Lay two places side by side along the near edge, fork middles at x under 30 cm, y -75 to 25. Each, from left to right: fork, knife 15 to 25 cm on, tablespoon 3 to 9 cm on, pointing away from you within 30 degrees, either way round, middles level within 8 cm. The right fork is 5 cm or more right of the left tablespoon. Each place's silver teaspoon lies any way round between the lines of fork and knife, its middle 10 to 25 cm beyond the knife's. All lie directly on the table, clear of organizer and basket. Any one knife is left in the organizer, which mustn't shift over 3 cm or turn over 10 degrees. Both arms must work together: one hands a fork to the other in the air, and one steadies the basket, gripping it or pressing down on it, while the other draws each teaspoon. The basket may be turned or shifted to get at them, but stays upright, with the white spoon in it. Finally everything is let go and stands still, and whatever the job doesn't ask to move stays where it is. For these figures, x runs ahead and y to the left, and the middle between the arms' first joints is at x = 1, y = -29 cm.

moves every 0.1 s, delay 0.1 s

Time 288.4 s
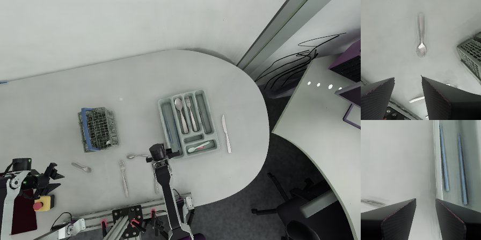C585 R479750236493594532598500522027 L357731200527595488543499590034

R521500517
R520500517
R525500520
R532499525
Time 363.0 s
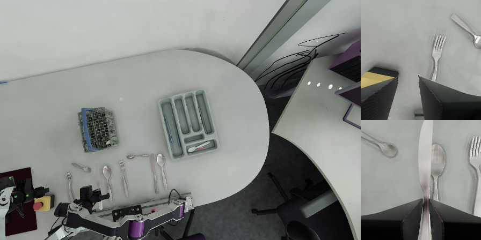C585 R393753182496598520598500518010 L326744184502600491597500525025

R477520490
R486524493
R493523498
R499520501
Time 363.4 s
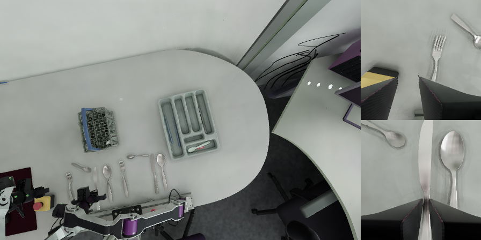C585 R386761179496598520598500518010 L326744184502600491597500525025

R501517501
R501513501
R500510501
R499507501
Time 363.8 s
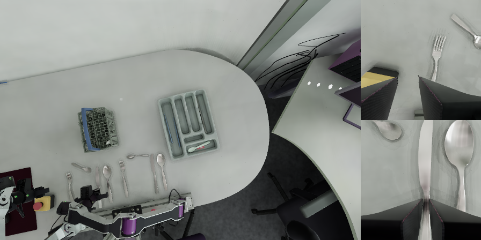C585 R386768179496598520598500518010 L326744184502600491597500525025

R499506501
R499506501
R500506501
R500506501
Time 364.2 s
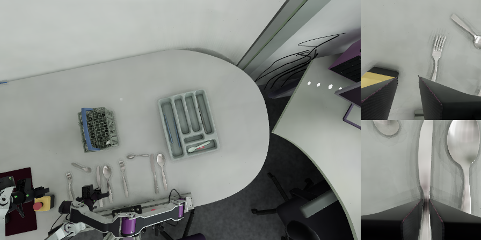C585 R386771179496598520598500518010 L326744184502600491597500525025

R500503501
hold
R499498501
R499498501
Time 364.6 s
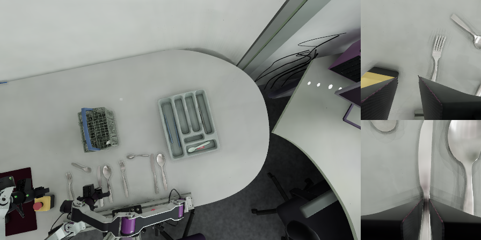C585 R386773179496598521598500518010 L326744184502600491597500525025

R499498501
R499498501
R499498501
R499498501
hold
R499499501500500500514
R499499501500500500513
R500499500500500500510
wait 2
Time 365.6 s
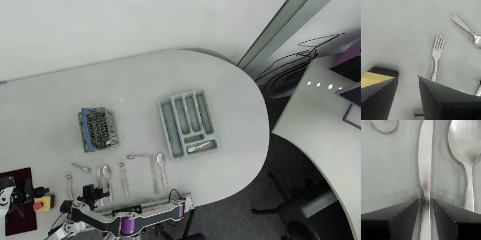C585 R386773179496598521598500518021 L326744184502600491597500525025

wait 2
R500487500
R500475501
R499455501
R499441502
R511439506499496503500
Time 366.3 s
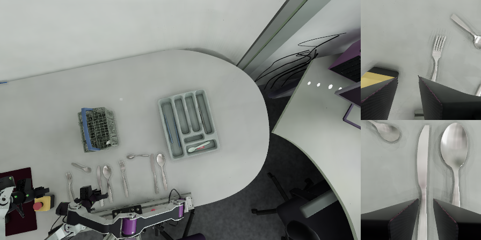C585 R388763179498598521598498518021 L326744184502600491597500525025

R523444510498492503500
R534460513498492501500
R535475514498493500500
R534484512498493500500
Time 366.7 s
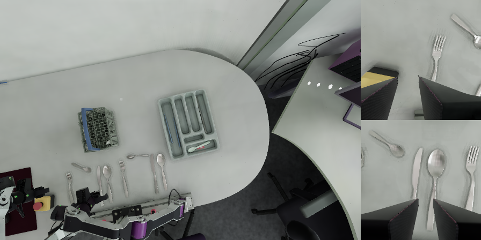C585 R396744183494598519596500529021 L326744184502600491597500525025

R525490508498495500500
R521491507499496500500
R519492506499495501500
R518493506498496501500
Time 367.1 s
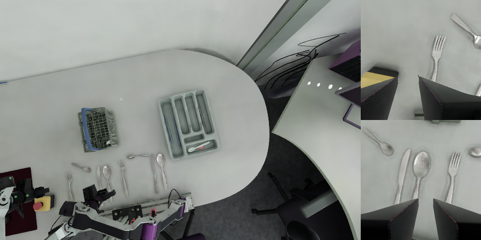C585 R406740186493598518593500537021 L326744184502600491597500525025

R515493505
R511495504499498500500
R509496503
R508497503499498500500
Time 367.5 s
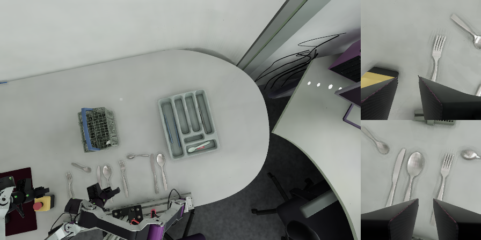C585 R411738188492598516592500540021 L326744184502600491597500525025

R508497503
R508497502499498500500
R508497502
R505497502
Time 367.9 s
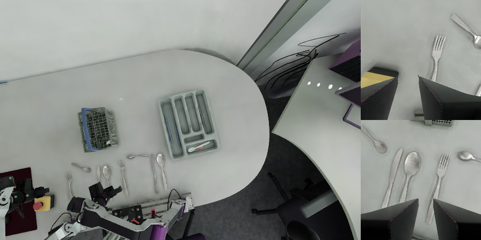C585 R414737189492598516591500542021 L326744184502600491597500525025

R503498501
hold
hold
hold
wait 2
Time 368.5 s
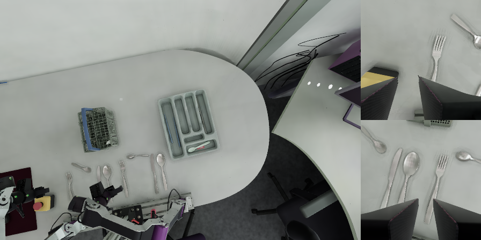C585 R414737189492598516590501543021 L326744184502600491597500525025

hold
hold
hold
hold
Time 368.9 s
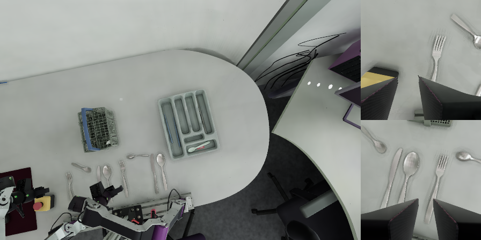C585 R414737189492598515590501543021 L326744184502600491597500525025

hold
hold
hold
hold
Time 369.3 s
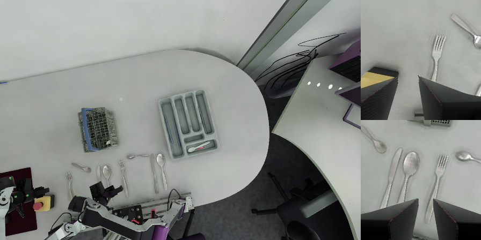C585 R414737189492598515590501543021 L326744184502600491597500525025

done
